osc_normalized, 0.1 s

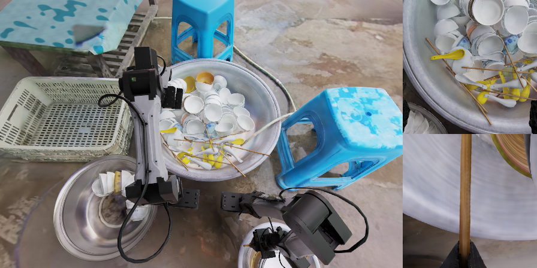R -156 -196 173, -18 40 -90, -98 -19 11, 5. L 277 194 568, 48 -1 -88, 0 -100 2, 94. Camera -115 41 1101, 45 2 -89, 8 -100 2

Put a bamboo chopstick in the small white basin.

[0.000, 0.000, 0.000, 0.000, 0.000, 0.000, 1.00, 0.000, 0.000, 0.000, 0.000, 0.000, 0.000, -1.00]
